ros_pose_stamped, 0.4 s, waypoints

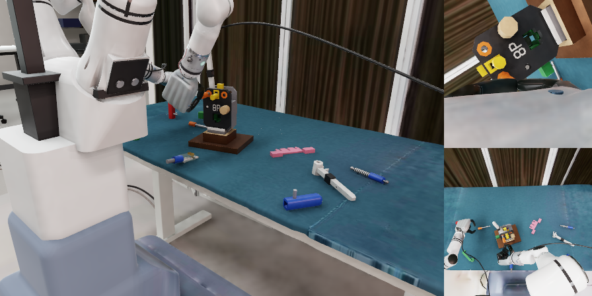R 370 58 164, 91 14 -40, -42 41 -81, 0, tips -6 103 109, -25 105 143, -24 69 86, -40 74 73, -55 78 62. L 516 286 79, 13 -33 -94, 99 10 10, 28, tips -12 95 120, 3 121 150, 10 72 83, 28 75 80, 45 79 71. Camera -314 -648 377, 70 63 -35, 67 -74 0
right_pose: {position: {x: 0.3698, y: 0.0575, z: 0.1638}, orientation: {x: -0.483, y: 0.682, z: -0.245, w: 0.491}}
right_gripper: {position: 0.0000}
right_thumb: {thumb_x: -0.0062, thumb_y: 0.1027, thumb_z: 0.1086}
right_index: {index_x: -0.0246, index_y: 0.1050, index_z: 0.1428}
right_middle: {middle_x: -0.0239, middle_y: 0.0688, middle_z: 0.0860}
right_ring: {ring_x: -0.0395, ring_y: 0.0744, ring_z: 0.0734}
right_little: {little_x: -0.0553, little_y: 0.0775, little_z: 0.0620}
left_pose: {position: {x: 0.5157, y: 0.2862, z: 0.0792}, orientation: {x: 0.664, y: 0.726, z: -0.080, w: 0.160}}
left_gripper: {position: 0.0278}
left_thumb: {thumb_x: -0.0124, thumb_y: 0.0947, thumb_z: 0.1203}
left_index: {index_x: 0.0030, index_y: 0.1211, index_z: 0.1501}
left_middle: {middle_x: 0.0102, middle_y: 0.0724, middle_z: 0.0832}
left_ring: {ring_x: 0.0284, ring_y: 0.0752, ring_z: 0.0799}
left_little: {little_x: 0.0450, little_y: 0.0795, little_z: 0.0707}

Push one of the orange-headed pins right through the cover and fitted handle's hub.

right_pose: {position: {x: 0.3698, y: 0.0576, z: 0.1639}, orientation: {x: -0.483, y: 0.682, z: -0.245, w: 0.491}}
right_index: {index_x: -0.0246, index_y: 0.1049, index_z: 0.1428}
left_pose: {position: {x: 0.5357, y: 0.2945, z: 0.0494}, orientation: {x: 0.600, y: 0.767, z: -0.141, w: 0.178}}
left_gripper: {position: 0.0354}
left_thumb: {thumb_x: -0.0125, thumb_y: 0.0951, thumb_z: 0.1197}
